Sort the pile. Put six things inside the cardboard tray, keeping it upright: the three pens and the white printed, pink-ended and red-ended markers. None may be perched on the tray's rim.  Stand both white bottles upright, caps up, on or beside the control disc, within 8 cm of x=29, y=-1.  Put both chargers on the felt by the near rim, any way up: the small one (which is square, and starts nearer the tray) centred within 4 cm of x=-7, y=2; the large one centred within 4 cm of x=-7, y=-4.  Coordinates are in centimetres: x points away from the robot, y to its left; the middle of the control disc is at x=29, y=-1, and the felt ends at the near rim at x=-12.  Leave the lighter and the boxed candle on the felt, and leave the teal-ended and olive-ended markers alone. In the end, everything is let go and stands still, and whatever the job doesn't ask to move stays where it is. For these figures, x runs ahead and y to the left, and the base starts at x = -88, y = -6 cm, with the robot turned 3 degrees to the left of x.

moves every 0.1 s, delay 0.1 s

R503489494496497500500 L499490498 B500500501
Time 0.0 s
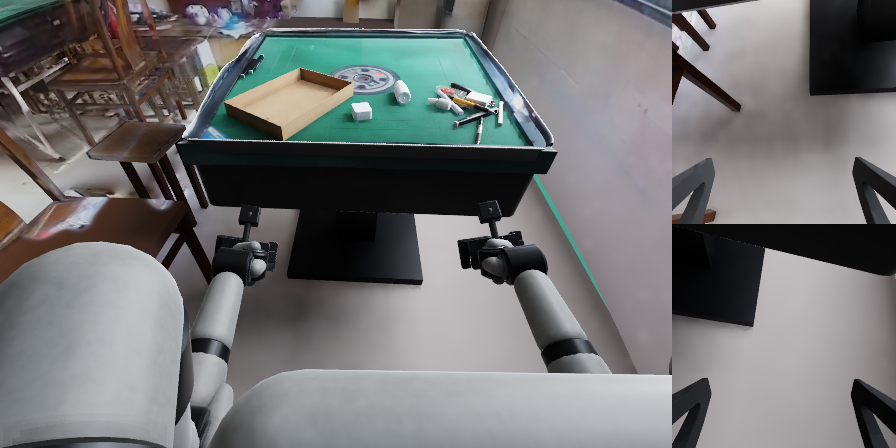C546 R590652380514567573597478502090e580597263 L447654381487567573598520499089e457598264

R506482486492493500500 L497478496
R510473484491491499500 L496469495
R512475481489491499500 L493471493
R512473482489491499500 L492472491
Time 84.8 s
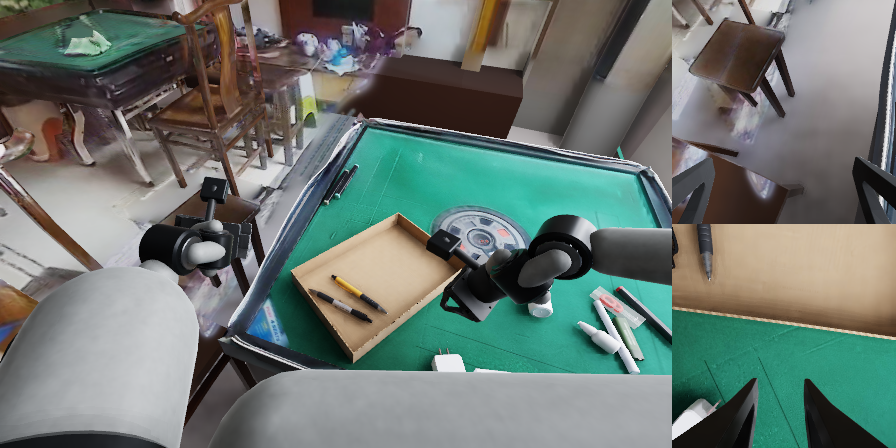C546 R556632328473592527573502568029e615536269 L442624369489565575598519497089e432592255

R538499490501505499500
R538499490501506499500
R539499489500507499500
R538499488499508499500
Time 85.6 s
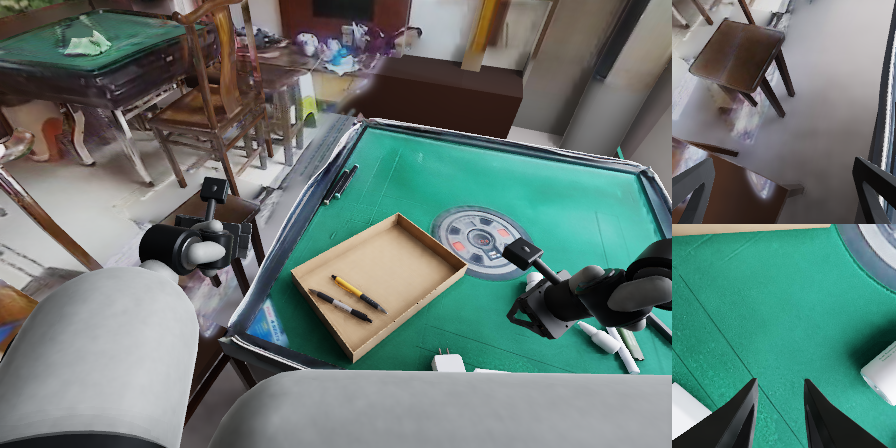C546 R583631320480592533586500551029e619523255 L442624369489565575598519497089e432592255

R541502486499513499505
R541501487499514499500
R540501486498514498500
R540501487499514498500
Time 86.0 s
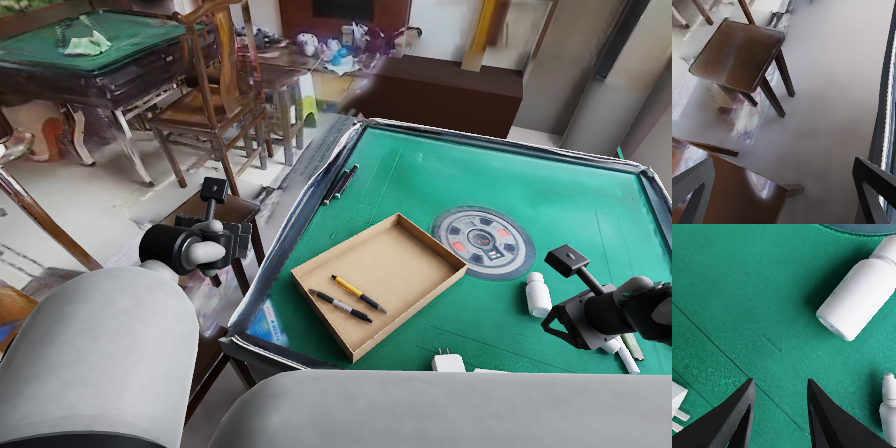C546 R597631316486593535594501535033e619519250 L442624369489565575598519497089e432592255

R540501487499514499500
R542501486499515499500
R541500486499515499500
R539501486499514499500
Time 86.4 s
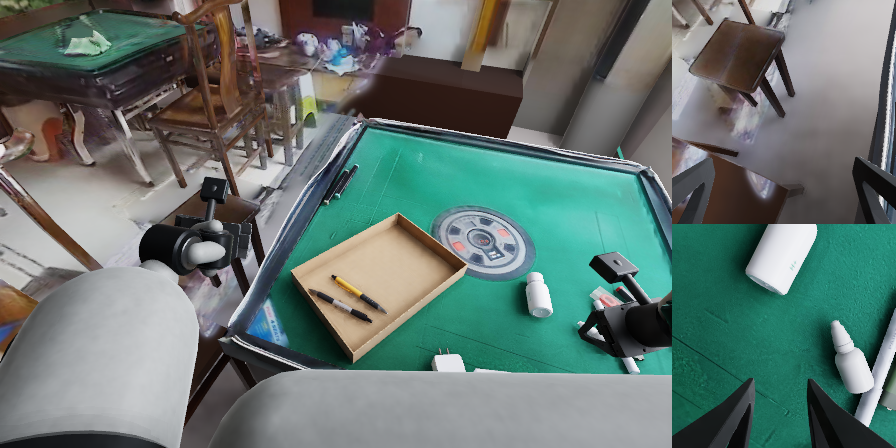C546 R611631311494593536599501515033e618516246 L442624369489565575598519497089e432592255

R537501486499513499500
R533501487499512499500
R525501490499509500500
R519504492499506500505
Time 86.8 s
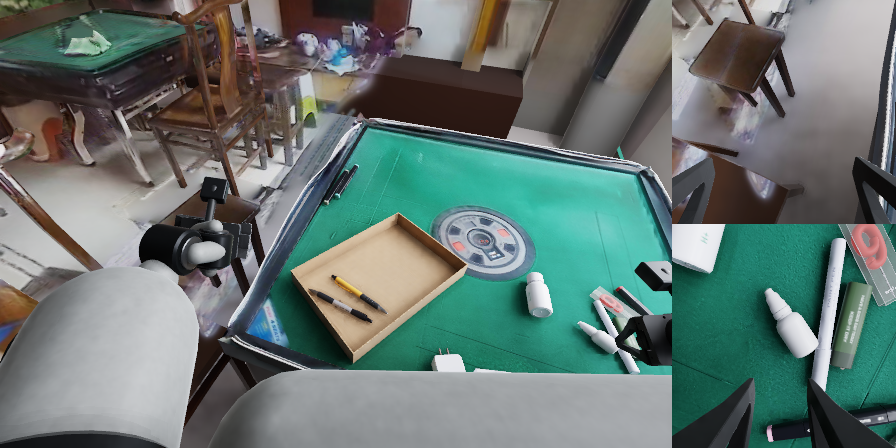C546 R623631307500593536600500500033e618514245 L442624369489565575598519497089e432592255

R516506494499505500505
R514507494499505499500
R511506496500504500500
R508505498500503500500
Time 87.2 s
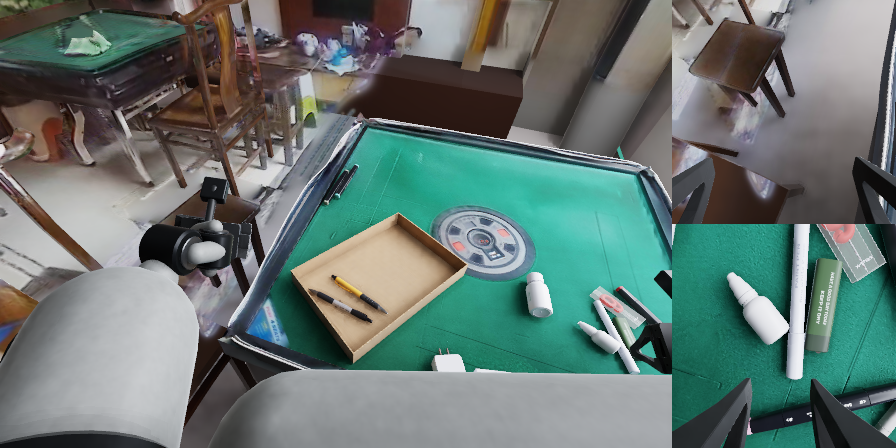C546 R627634304502594535600501493037e618515245 L442624369489565575598519497089e432592255

R509504497
R506505498
R503506500
R501507501
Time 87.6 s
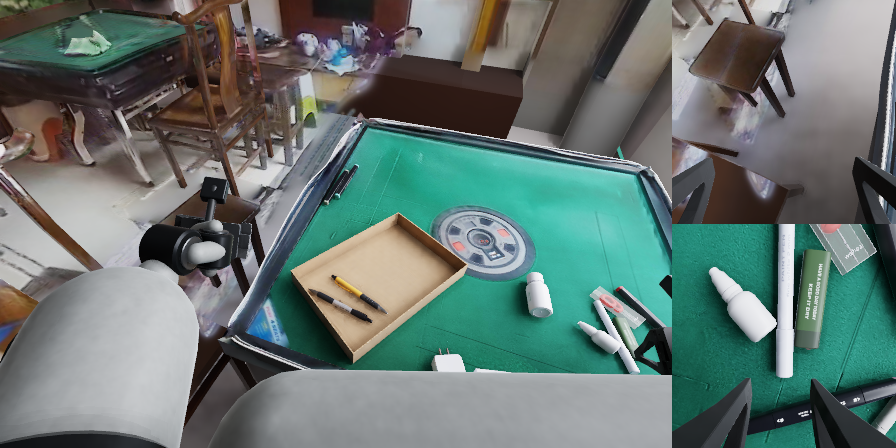C546 R629636303503594534600500492037e619516246 L442624369489565575598519497089e432592255

R501505501
R503501501
R504499501
R504499501
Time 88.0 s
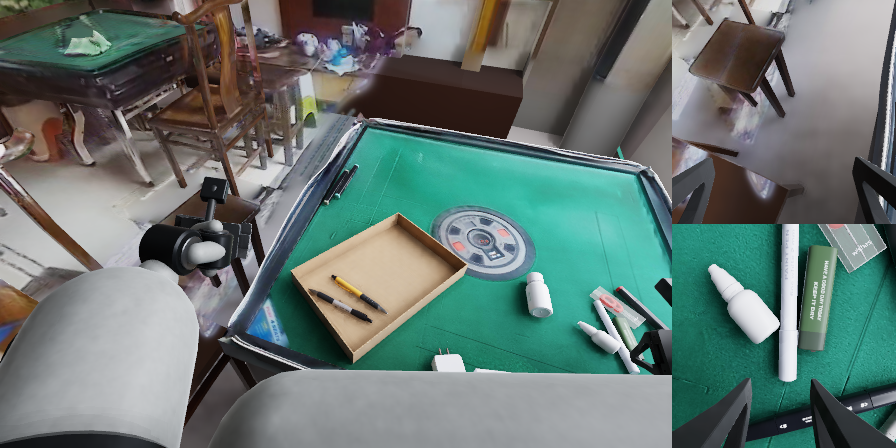C546 R629637304502594534600501492037e619517246 L442624369489565575598519497089e432592255

R504499500
R503499501
R502499501
hold
hold
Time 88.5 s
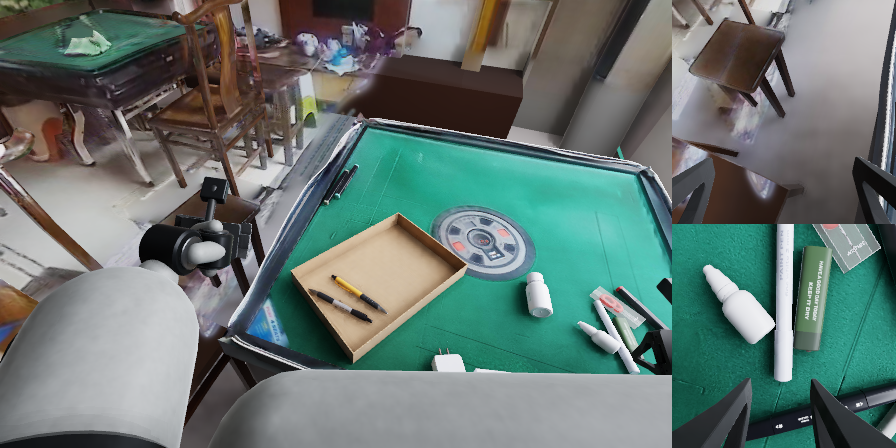C546 R630637303503594534600500491037e619518247 L442624369489565575598519497089e432592255

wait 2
R501512501500501500496
R502525502
R500528500
R496523497
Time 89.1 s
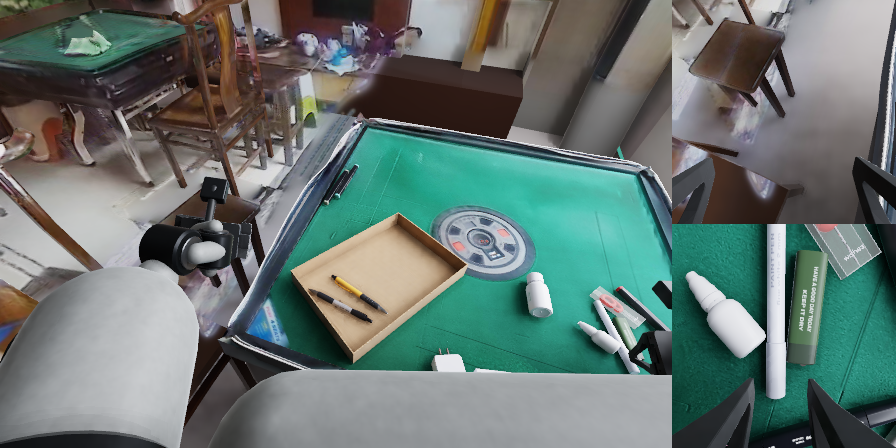C546 R630644305503594535600500491034e620522249 L442624369489565575598519497089e432592255

R499512499
R501506499
R501502498500500500467
R501501499500500500467
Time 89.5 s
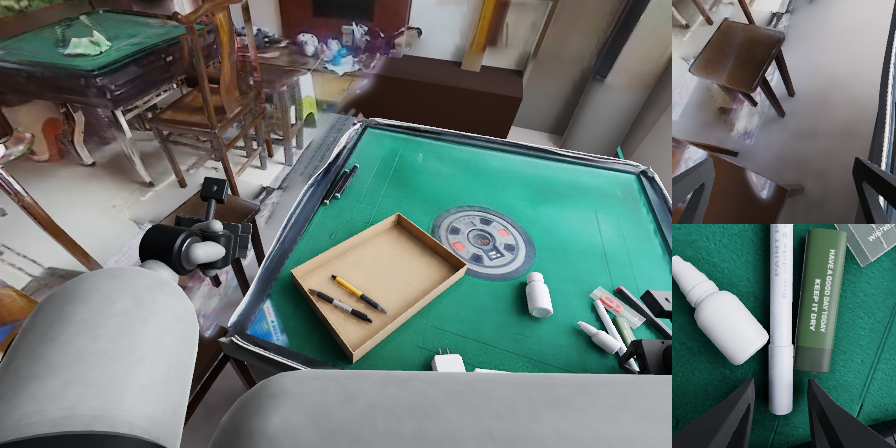C546 R630647305502594535600501491020e620525251 L442624369489565575598519497089e432592255

R501500499500500499481
R501500498500500499488
R500500498499500500488
R499500498499500500488
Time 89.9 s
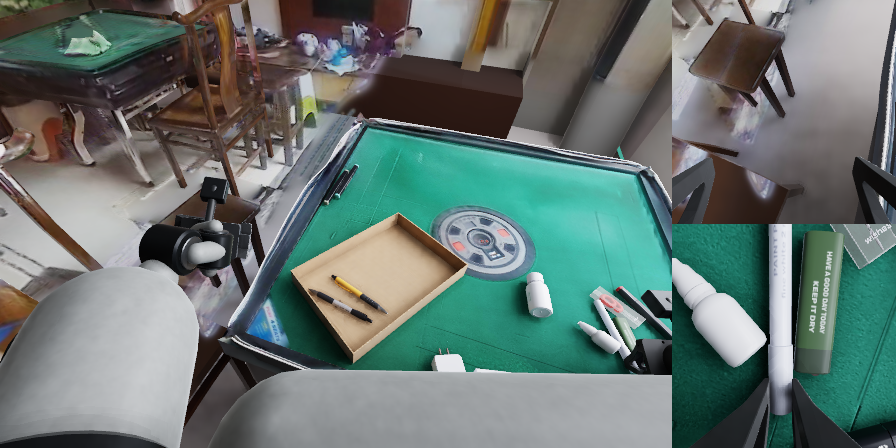C546 R630647305503593535600501491014e620525251 L442624369489565575598519497089e432592255

R500494499
R500489499
R500480498
R501473501
R501468500
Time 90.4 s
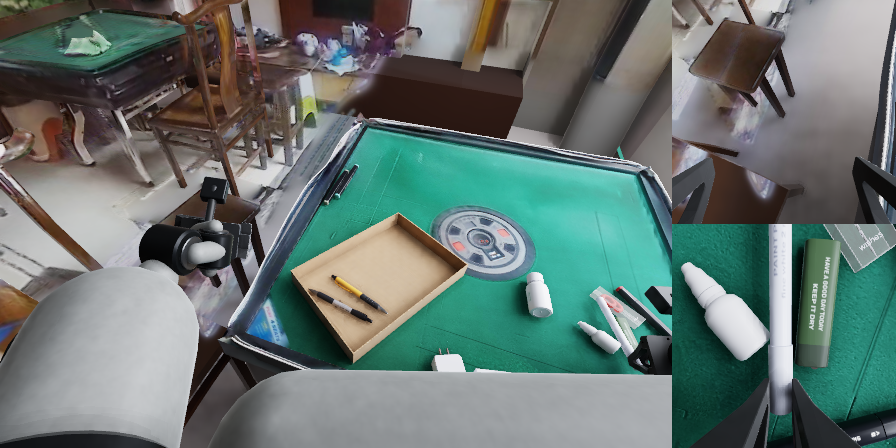C546 R630641305503594535600501491014e619521249 L442624369489565575598519497089e432592255

R501466499
R501477499
R501490499
R498499498
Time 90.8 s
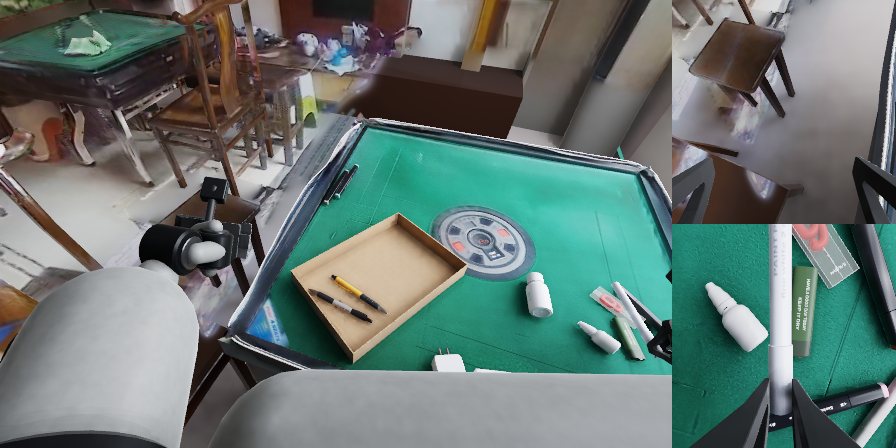C546 R632632306504593536600499491014e618515245 L442624369489565575598519497089e432592255

R497500497
R497500497
R497500497
R497500499
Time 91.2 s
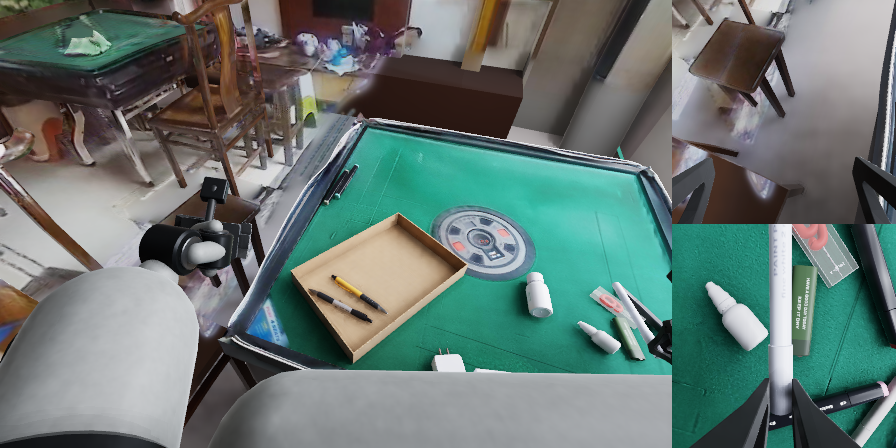C546 R631632305504593536600499491014e618514245 L442624369489565575598519497089e432592255

hold
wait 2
R487500504500494500490
R475500508500489500490
R466499512500485500490
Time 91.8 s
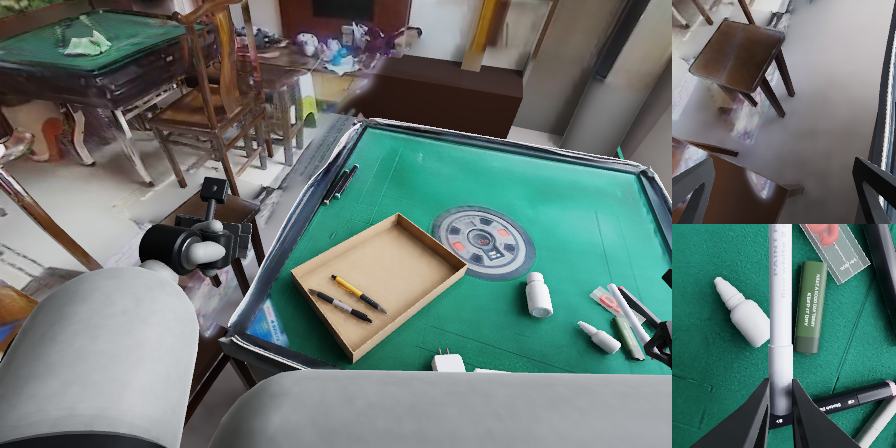C546 R626633306501594535600501497014e618515245 L442624369489565575598519497089e432592255

R465498514501484500490
R467498514501484499490
R466499513501484499490
R465499513501483500490
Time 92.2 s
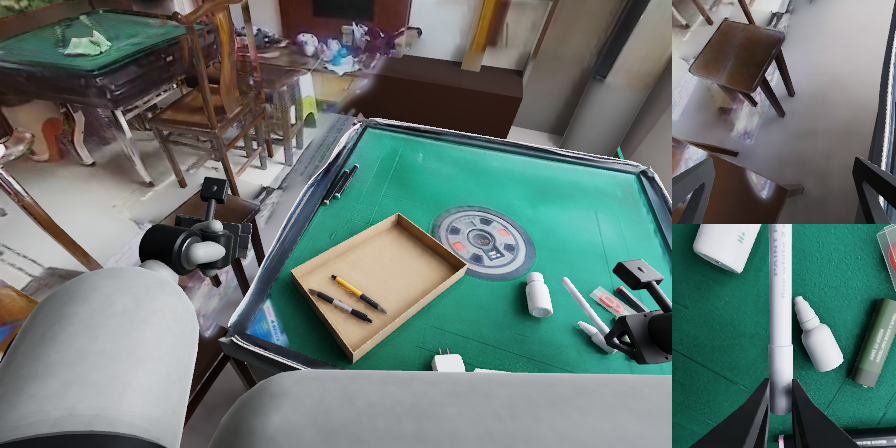C546 R612633311493594534598501518014e619517247 L442624369489565575598519497089e432592255

R465498514501483500490
R466498514500484500490
R465498515501484500490
R464498516502485499490
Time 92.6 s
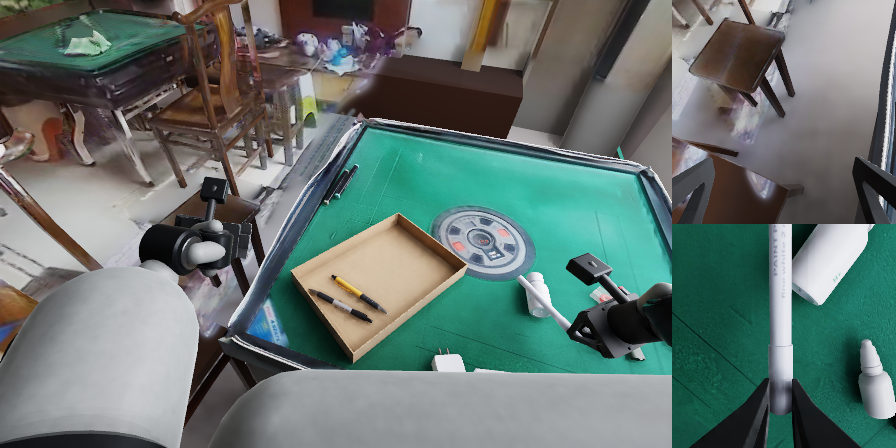C546 R599633314485594531592502540014e619520251 L442624369489565575598519497089e432592255

R464497517502485499490
R464497517502486500490
R466496518502488500490
R465497516501488500490
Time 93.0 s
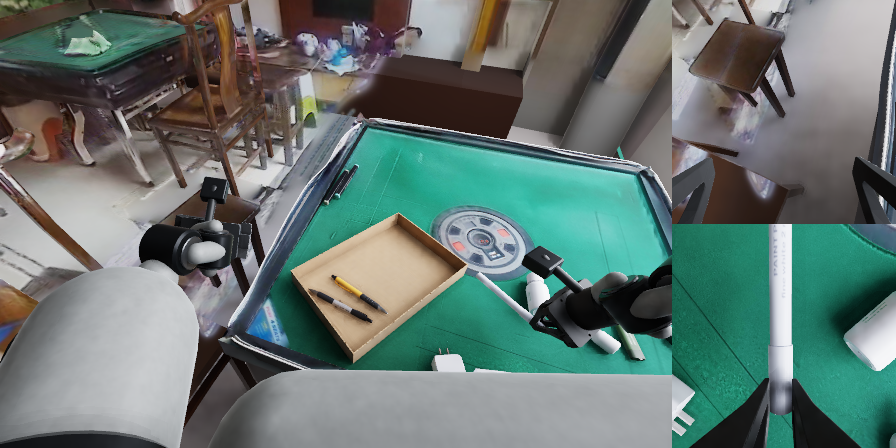C546 R585633319480594528583502555014e619524256 L442624369489565575598519497089e432592255

R464497516501489500490
R464497517502490500490
R464496517502491499490
R465497517502492499490
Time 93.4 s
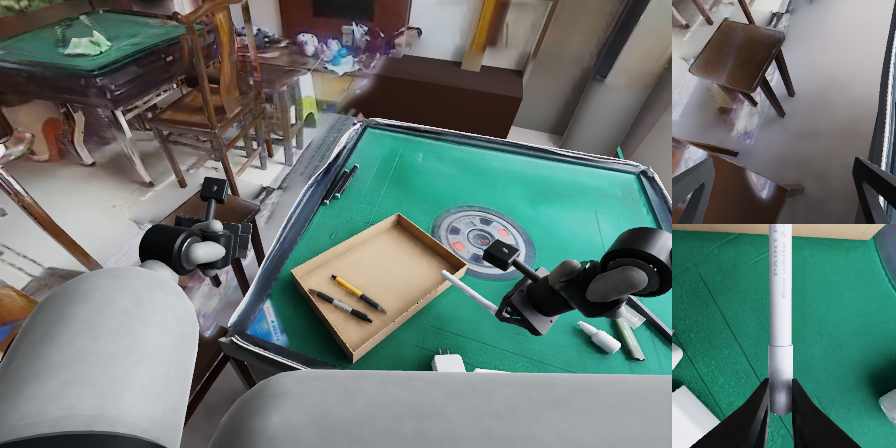C546 R571633324476594523575503566014e617530263 L442624369489565575598519497089e432592255

R465496518503494499490e494521518
R465497518503496499490e493523518
R465499514502496500490
R464502510500496501490
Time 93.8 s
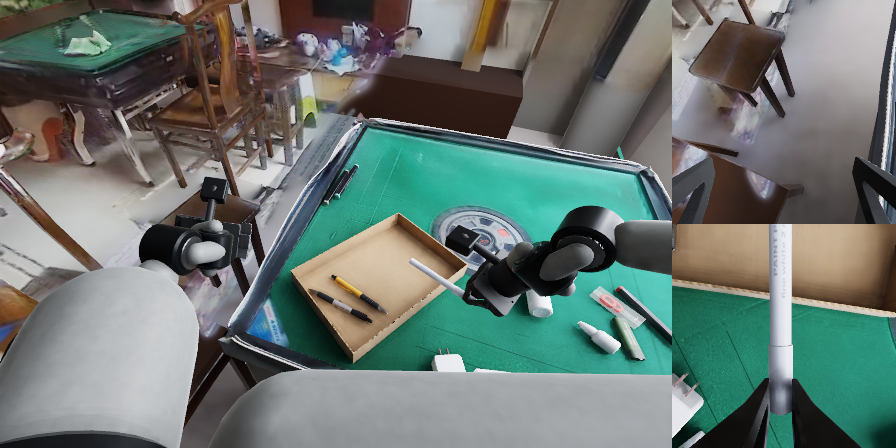C546 R557632330474594524570501572014e614537270 L442624369489565575598519497089e432592255

R466501514500497500490
R467499517
R465499515502498500490
R465499515502497500490
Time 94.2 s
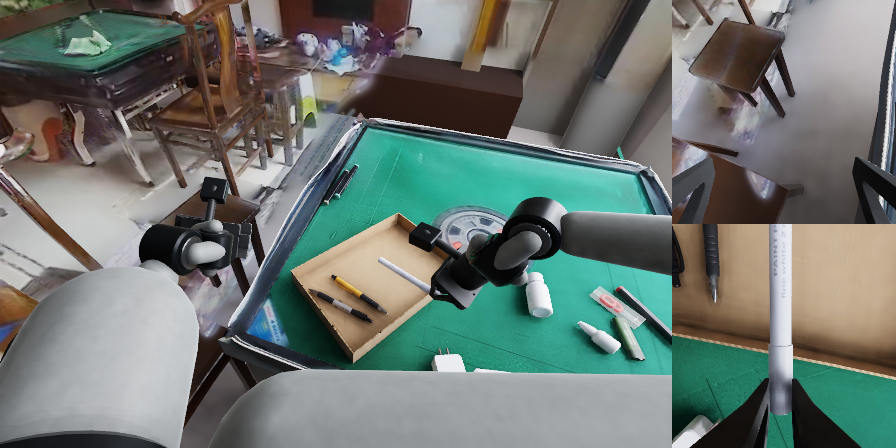C546 R544632335473594523567501574014e609545278 L442624369489565575598519497089e432592255

R467500514
R467502515501498500490e479525517
R468505514e478525515
R480506509
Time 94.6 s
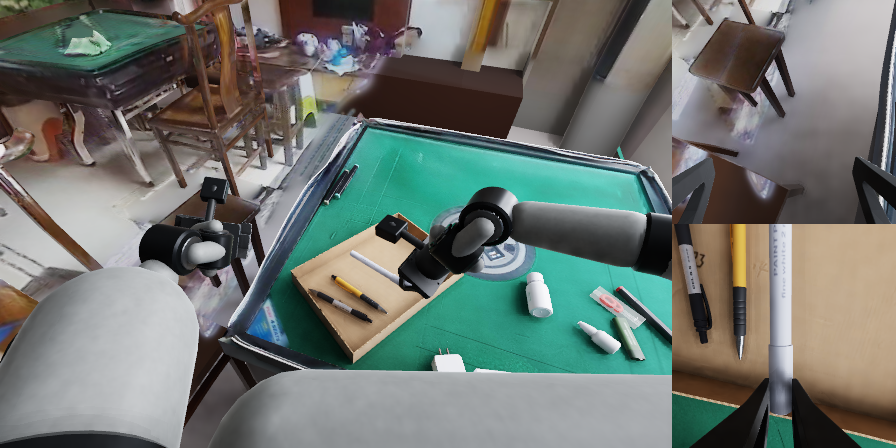C546 R531632340471593522564502577014e602552285 L442624369489565575598519497089e432592255

R491512505
R498517505501500498490
R501520505
R497515502
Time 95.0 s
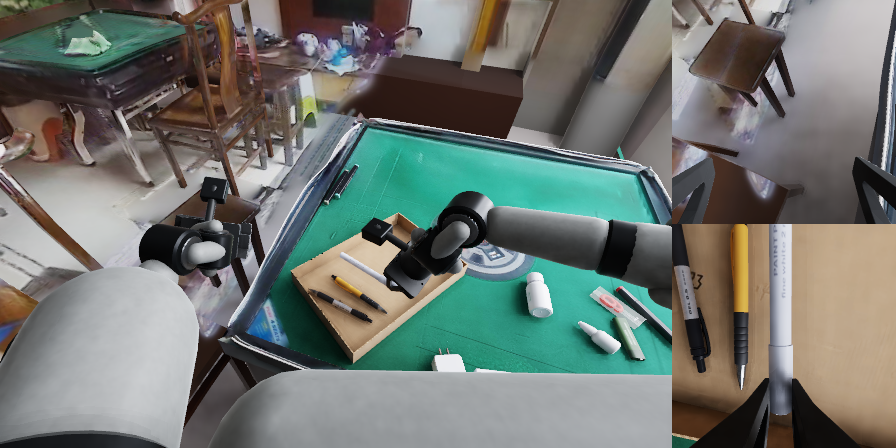C546 R529637342473594522564501577014e599557287 L442624369489565575598519497089e432592255

R497512503e497513497
R500510503e498513496
R500509501
R501508502
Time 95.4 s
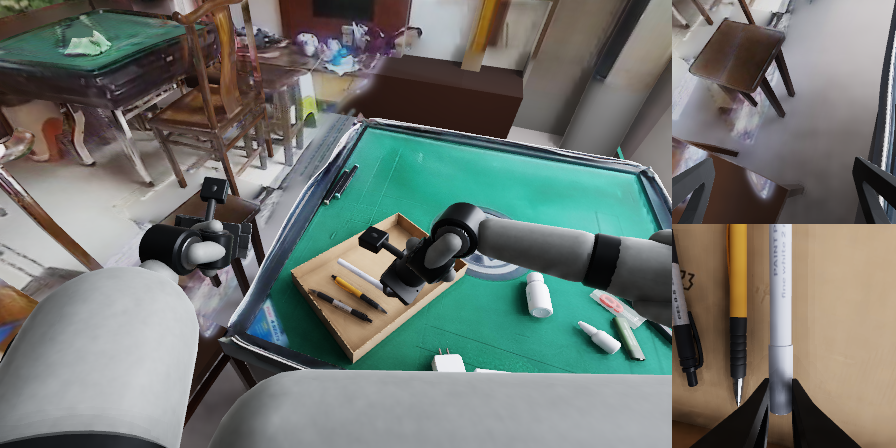C546 R527642341472594521564501577014e597561287 L442624369489565575598519497089e432592255

R501507504
R502507503
R501506503
R501504504501500500516e500508496
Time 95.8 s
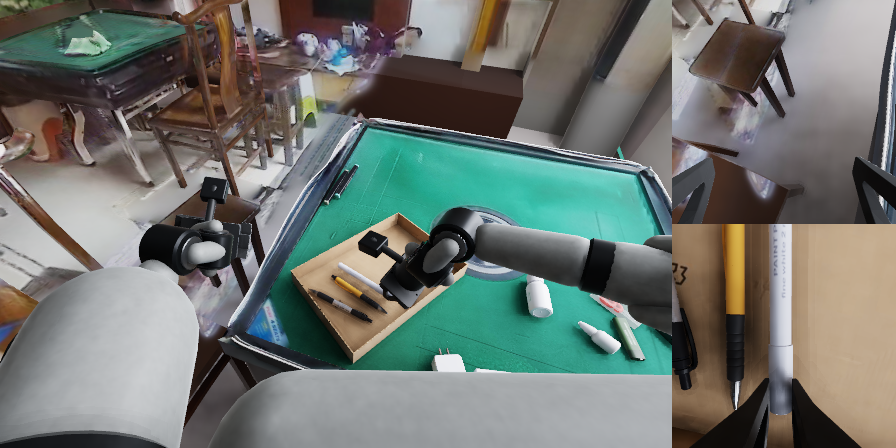C546 R527644341473594521564501577014e596563286 L442624369489565575598519497089e432592255

R501502503501500500516e500507496
R501501501501500500514
R500499502
R501499502
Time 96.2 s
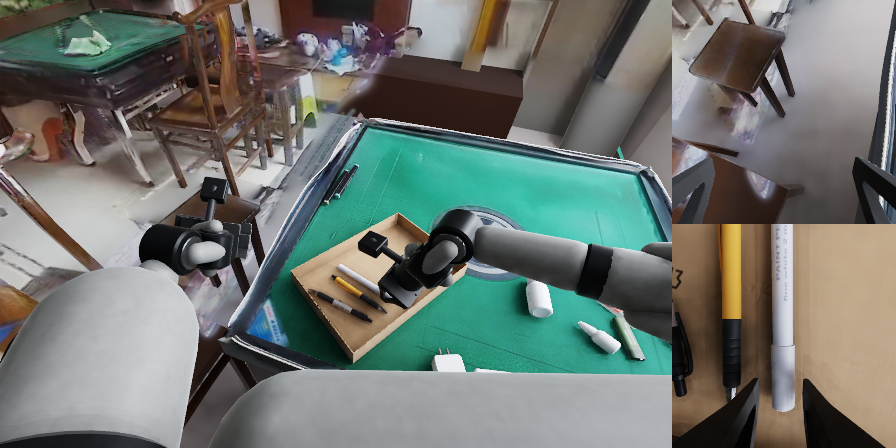C546 R527645342472594522564501577028e596564286 L442624369489565575598519497089e432592255

R501500502
hold
hold
hold
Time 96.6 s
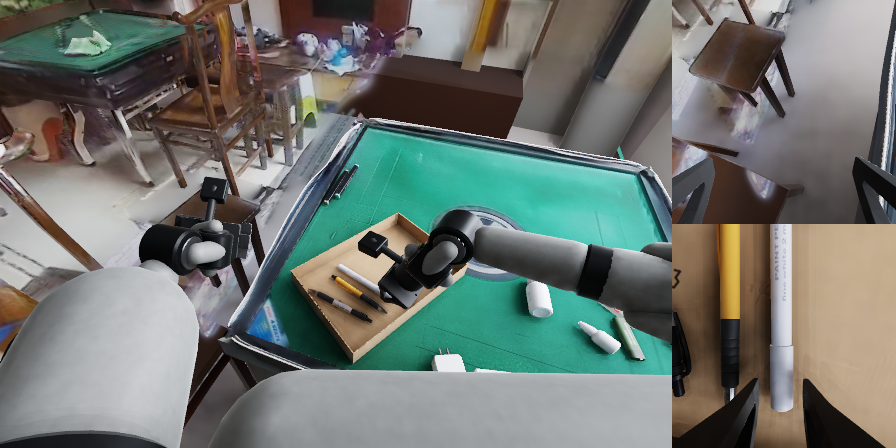C546 R528645342473594522564500577028e597564285 L442624369489565575598519497089e432592255

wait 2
R501488501
R500477500
R504468498
R510463502501499500500
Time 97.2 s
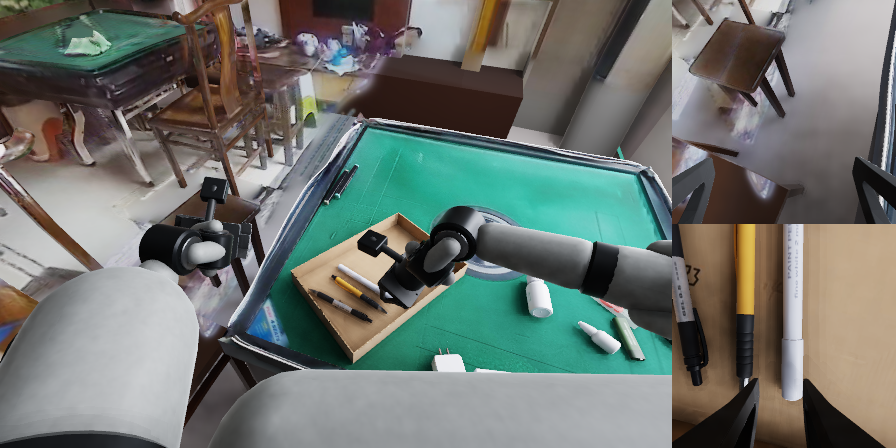C546 R527639340471593521563502578028e599561284 L442624369489565575598519497089e432592255

R524475496501496499500
R534488491500493499500e526477483
R538496488500493499500e526477479
R537499486500494499500
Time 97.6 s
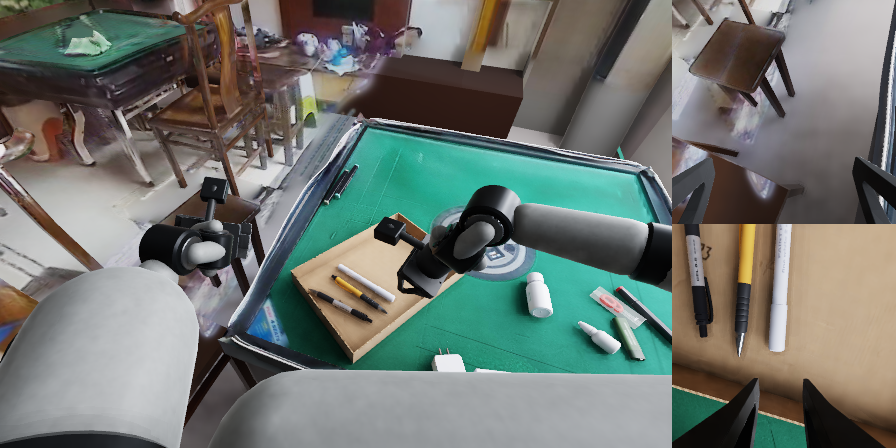C546 R536632338471594520557500582028e605554281 L442624369489565575598519497089e432592255

R536498486500493500500
R536497487500492500500
R537496490501493499500
R536497489501493499500
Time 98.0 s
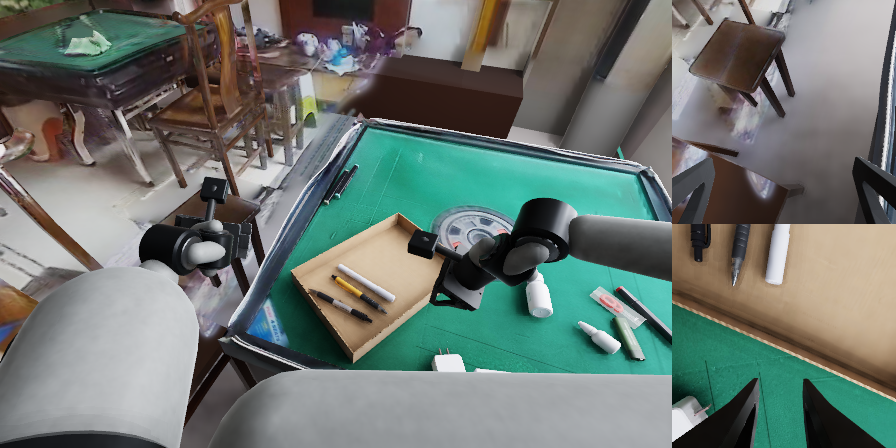C546 R551633332469594516548500588028e614543271 L442624369489565575598519497089e432592255

R535497487500493499500
R536497487500493499505
R535496488500492500505
R535497487500492500500
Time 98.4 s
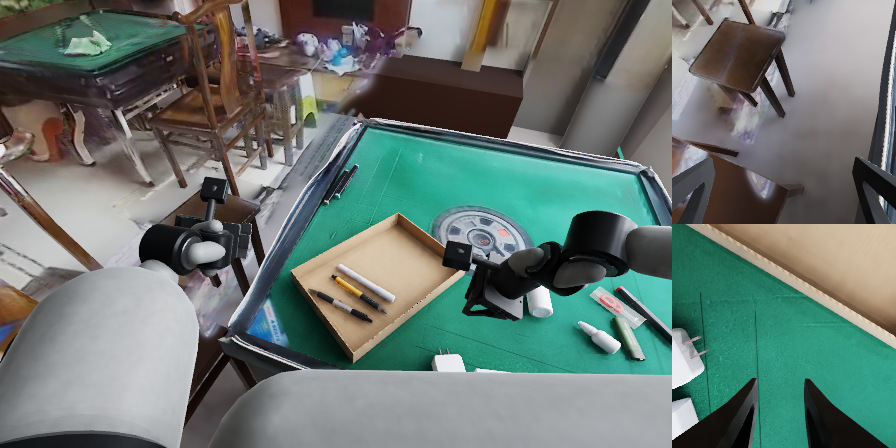C546 R564632326467593513537501593032e618533263 L442624369489565575598519497089e432592255

R537498487500493499500
R539499487500494499500
R538499487500494499500
R538499487500493499500
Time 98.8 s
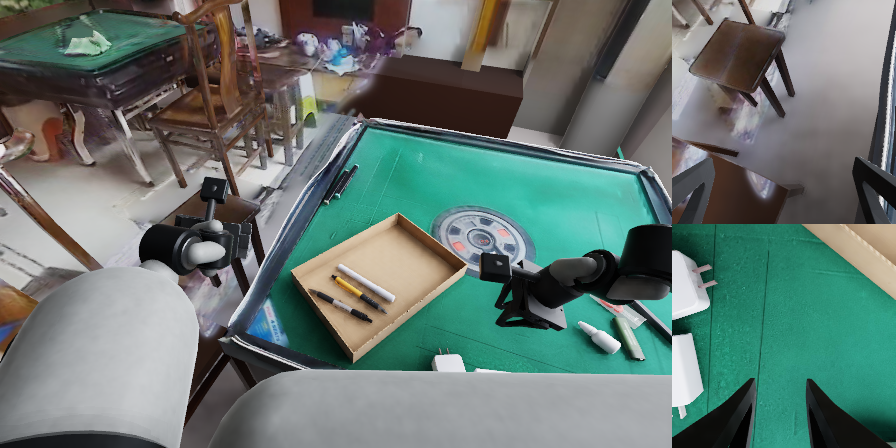C546 R577631321466593510527499596032e619526256 L442624369489565575598519497089e432592255

R538499485500493499500
R538500485499493499500
R537501484499493499500
R537500485499493499500
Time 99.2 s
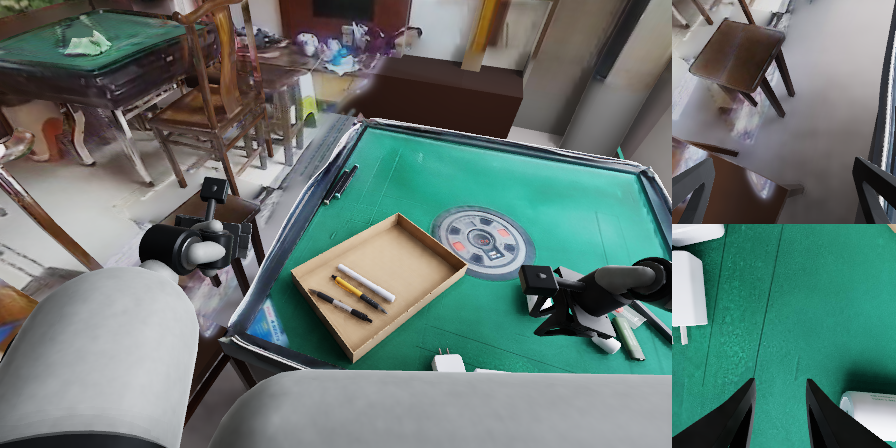C546 R590631315465593506516499599032e619521252 L442624369489565575598519497089e432592255

R536500485499494499500
R537499487500494499500
R537498487500493500500
R537499486500493500500
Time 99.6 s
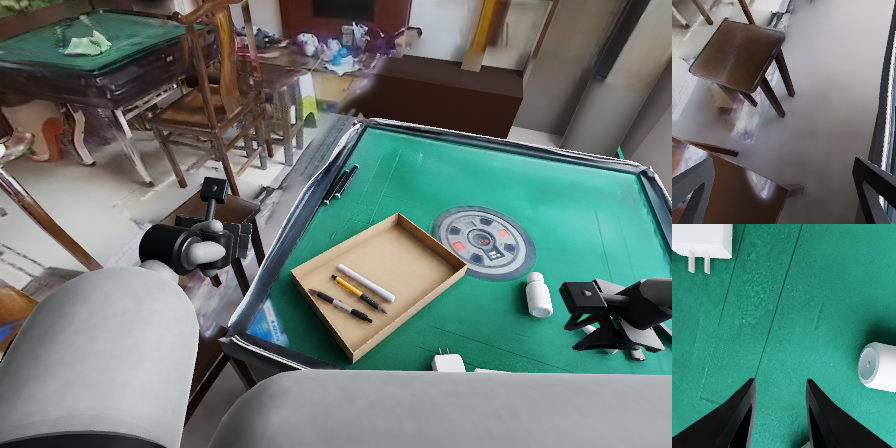C546 R603632309464593503506499600032e619519249 L442624369489565575598519497089e432592255

R537499487500493499505
R535499486500493499505
R535499486500493499500
R536499486499493500500
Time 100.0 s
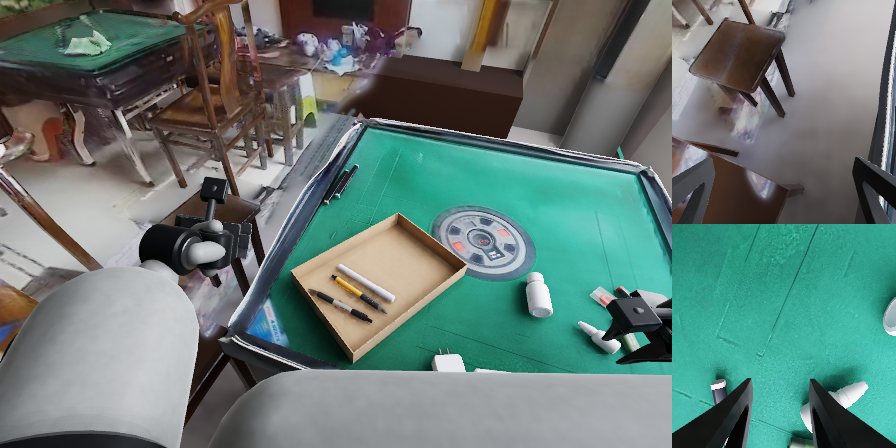C546 R615631304465594500496499600036e620518249 L442624369489565575598519497089e432592255

R536499486499492500500
R534500487500493499500
R517501492500496500500
R513502494500497501500
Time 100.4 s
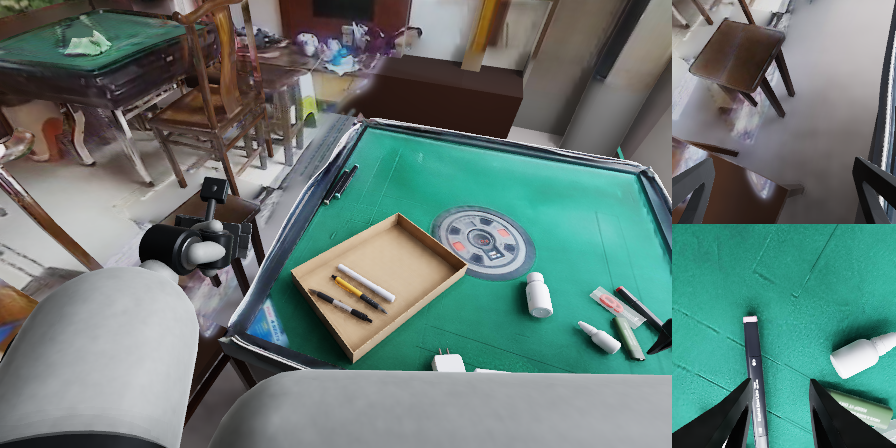C546 R630631297467594495486501599036e620521250 L442624369489565575598519497089e432592255

R514501497501496501500
R519502495501497500500
R514502495501497500500
R507505499
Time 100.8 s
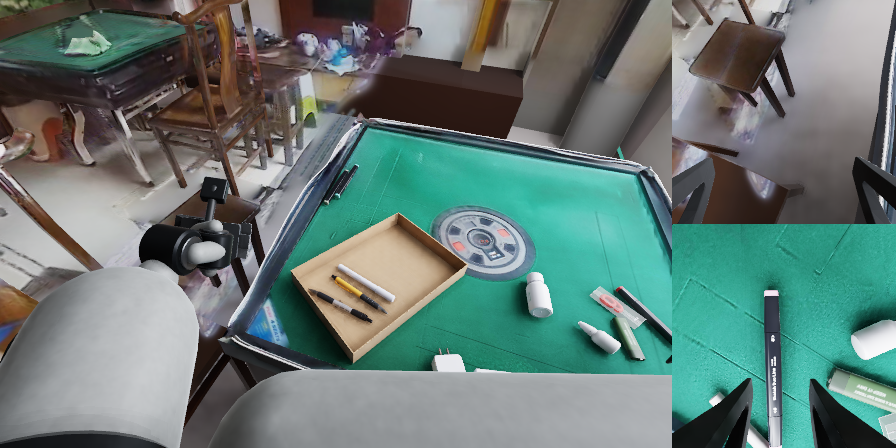C546 R635632294467594493481500598036e621523251 L442624369489565575598519497089e432592255

R503506502
R501507502
R502507501
R502506501501499501500
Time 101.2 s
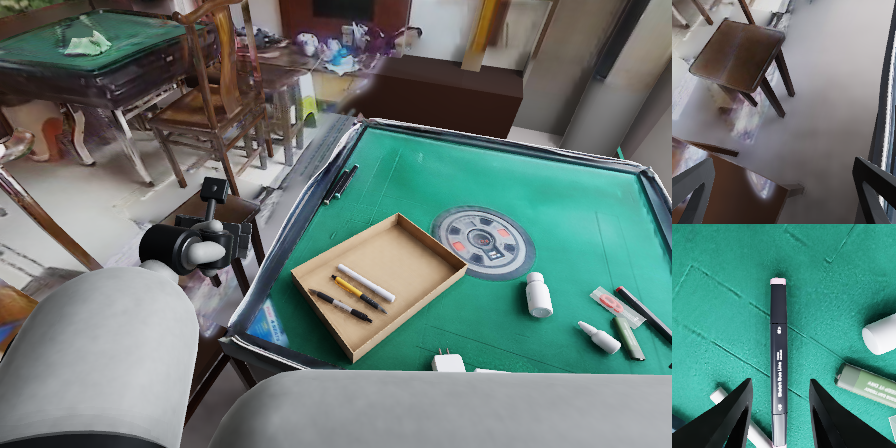C546 R636635294466594493480500598036e621526253 L442624369489565575598519497089e432592255

R503506501
R501504502
R500502502
R499500503
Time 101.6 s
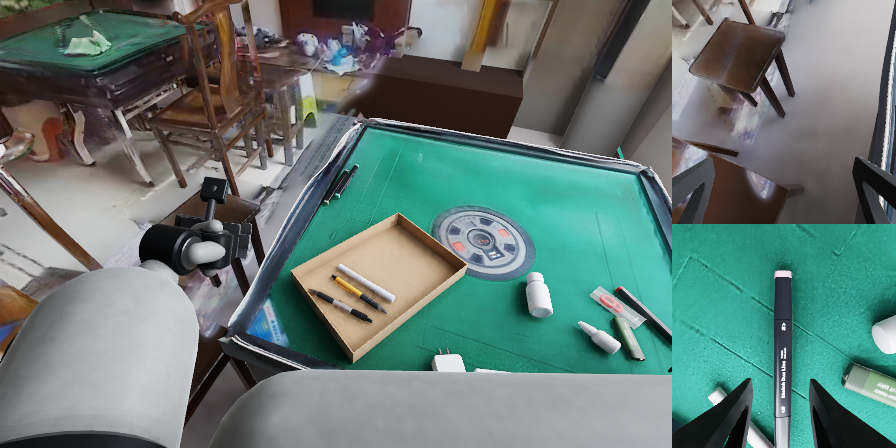C546 R637637294466594493479500598036e621528253 L442624369489565575598519497089e432592255

R500499503
R500499503
R501499503
R500499502
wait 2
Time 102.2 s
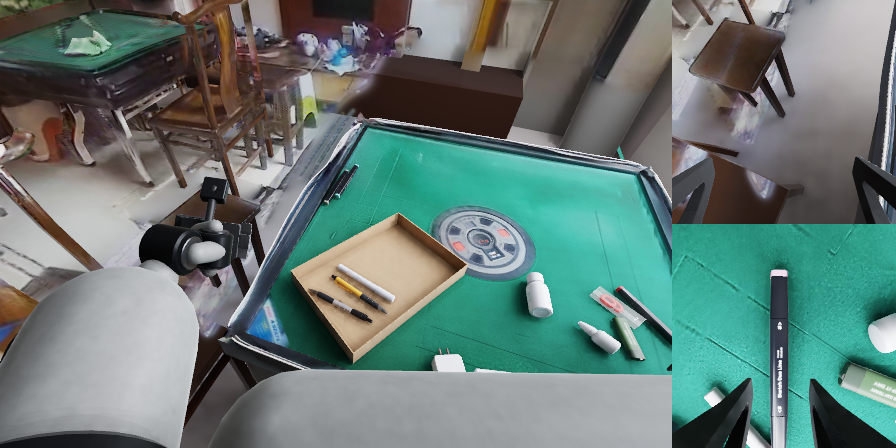C546 R637637294466594494479499598036e621530254 L442624369489565575598519497089e432592255

hold
R498512498500499499500
R496525496
R495527496
R497522498
R502511502
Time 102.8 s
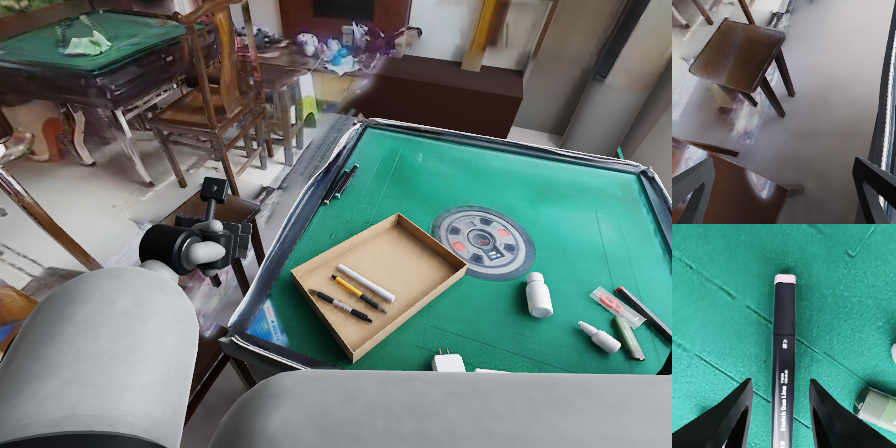C546 R635646293465594493478499597036e621534255 L442624369489565575598519497089e432592255

R503505502
R502502501500500500464
R501501500500500500464
R501500499499500500478
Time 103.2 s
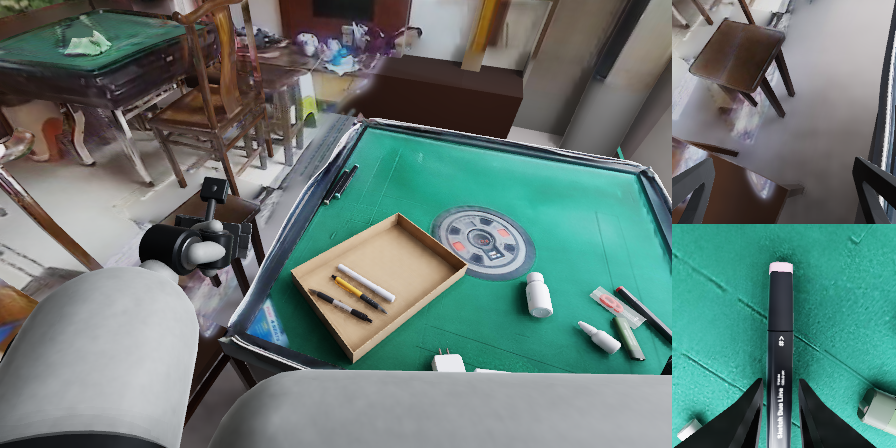C546 R636647294466594493478499598015e621536256 L442624369489565575598519497089e432592255

R500499499499500500487
R500499500500500500487
R500500500500500500487
R500494500
R500488500
R500479500
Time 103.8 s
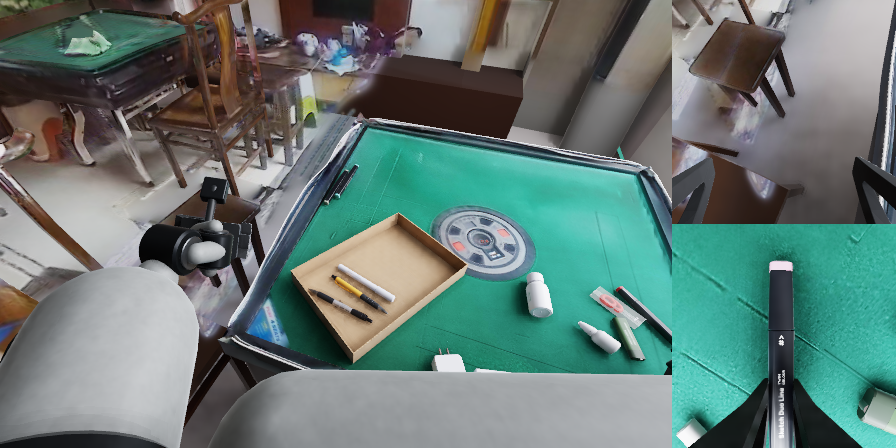C546 R636646293466594493478499598015e621535255 L442624369489565575598519497089e432592255

R501473501
R502467502
R502464502
R502476502
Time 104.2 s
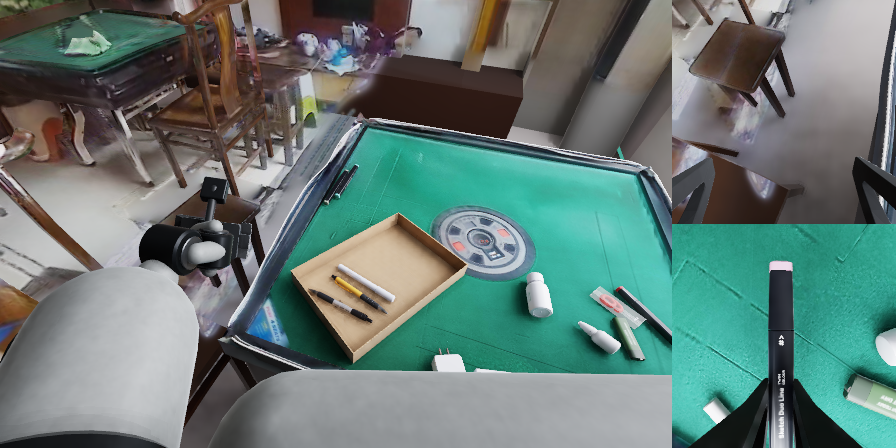C546 R636635293466594493478500598015e621528253 L442624369489565575598519497089e432592255

R501489502
R499498500
R497500499
R497500499
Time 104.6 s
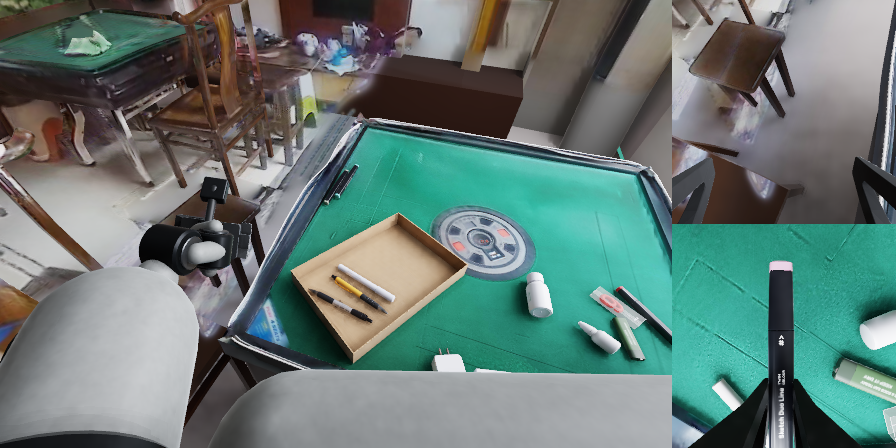C546 R637632294467594494478499598015e621524252 L442624369489565575598519497089e432592255

R498499499
R498499499
hold
hold
hold
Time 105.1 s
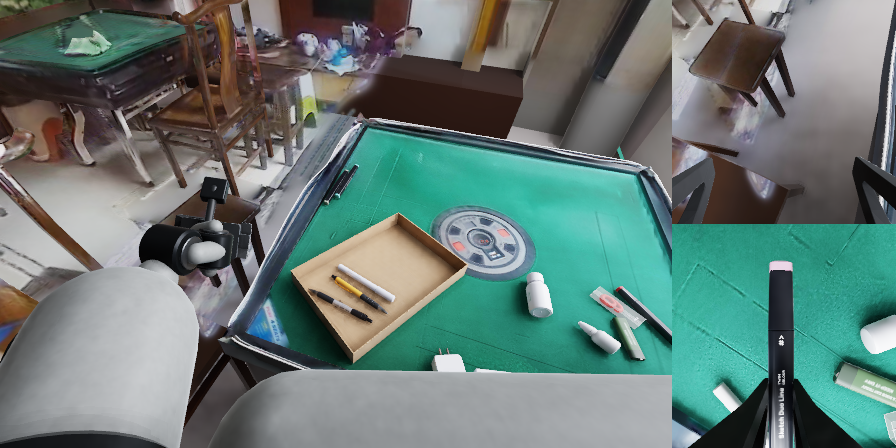C546 R636633294467594493478499598015e621524252 L442624369489565575598519497089e432592255

hold
R486499507500503500490
R473499515500507500490
R471498518500508500490
R473496520501508499490
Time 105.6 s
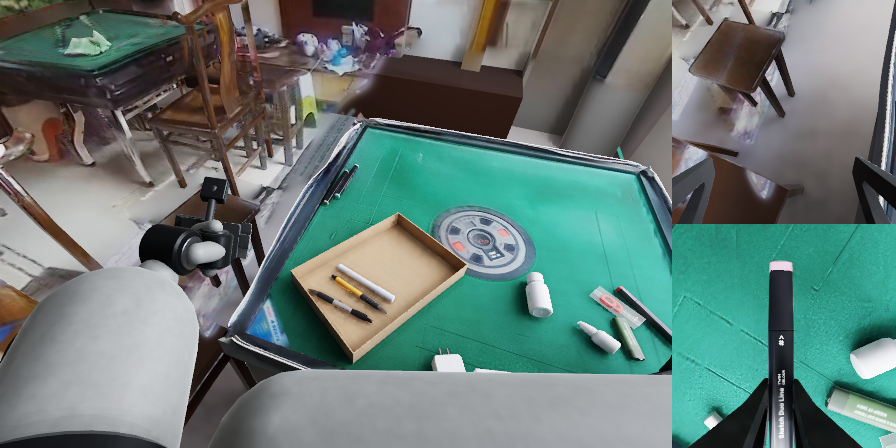C546 R626633298464593495485499599015e621522251 L442624369489565575598519497089e432592255

R475497517500509498490
R471497517500508499490
R470497519501508499490
R469497519501508500490
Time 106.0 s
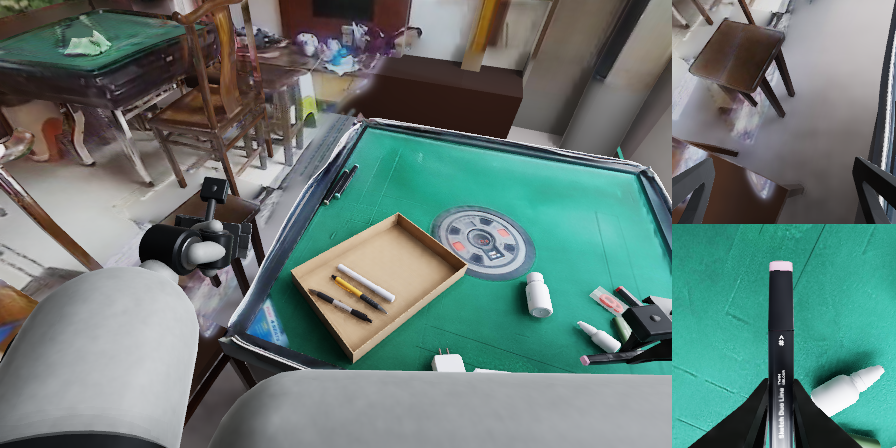C546 R616633304465594499497500600015e620520250 L442624369489565575598519497089e432592255

R469498519501508500490
R469498520501509500490
R468498520501509500490
R468498520501508500490
